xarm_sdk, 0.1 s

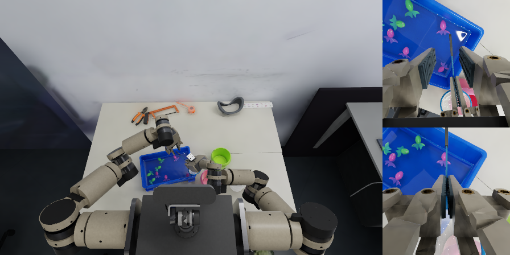R 365 15 149, 40 39 -83, 70 -72 1, 2. L 412 78 191, 3 -11 -99, 66 -75 10, 30. Camera -91 -26 1241, 52 2 -85, 1 -100 -2
right.set_servo_cartesian([365.0, 15.1, 148.8, 179.5, -34.0, 44.6])
right.set_gripper_position(19)
left.set_servo_cartesian([411.6, 78.1, 190.6, 174.0, 2.5, 41.0])
left.set_gripper_position(337)

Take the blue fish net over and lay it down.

right.set_servo_cartesian([418.6, -40.8, 138.2, 181.5, -33.5, 35.0])
right.set_gripper_position(0)
left.set_servo_cartesian([411.6, 78.1, 190.6, 174.0, 2.6, 40.9])
left.set_gripper_position(348)
